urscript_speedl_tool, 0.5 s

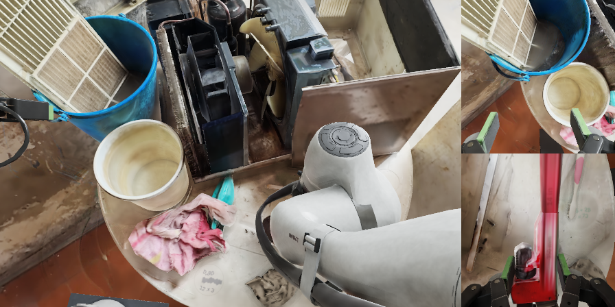R 146 753 174, 3 99 -10, 25 -10 -96, 58. L -369 444 289, 4 88 48, 100 0 -8, 91. Camera 844, -5 91 42, 100 6 0

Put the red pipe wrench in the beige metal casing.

speedl(in_tool([0.051, 0.032, -0.228, 0.01, 0.01, -0.22]), a=5) # right
rq_move(206) # right
speedl(in_tool([0.000, 0.000, 0.000, 0.00, 0.00, 0.00]), a=5) # left
rq_move(0) # left
